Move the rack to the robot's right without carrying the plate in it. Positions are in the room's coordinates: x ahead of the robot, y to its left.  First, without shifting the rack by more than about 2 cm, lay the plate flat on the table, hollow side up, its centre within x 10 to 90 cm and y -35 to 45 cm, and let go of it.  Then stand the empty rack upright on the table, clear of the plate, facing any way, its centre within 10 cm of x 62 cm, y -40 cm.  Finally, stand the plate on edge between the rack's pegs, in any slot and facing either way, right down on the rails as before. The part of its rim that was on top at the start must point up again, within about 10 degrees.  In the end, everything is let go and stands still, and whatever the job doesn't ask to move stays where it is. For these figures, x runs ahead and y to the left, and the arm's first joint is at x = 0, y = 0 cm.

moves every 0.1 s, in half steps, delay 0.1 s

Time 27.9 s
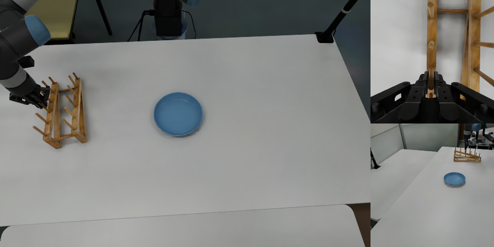C565 R371686354498600499596503527014

R500498500500500500515
hold
hold
hold
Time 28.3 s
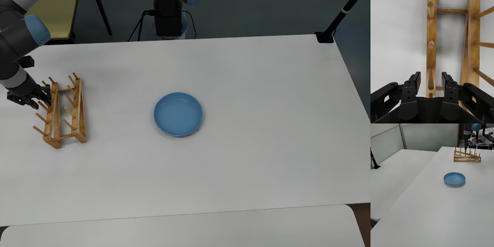C565 R371686354498600500596502527035

R498486499
R500476500
R501448498
R504424500
R525410494502498496500
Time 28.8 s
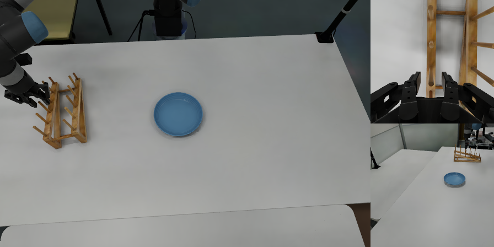C565 R371681354498600500596502527035

R548414492502496492500
R589438480504494487500
R615458477507492481500
R642480472509490477500
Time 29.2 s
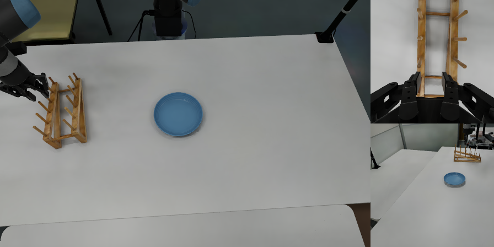C565 R381669353504600502596495529035

R651488472510488474500
R656500470510488474500
R656504470512488475500
R655514472510488474500
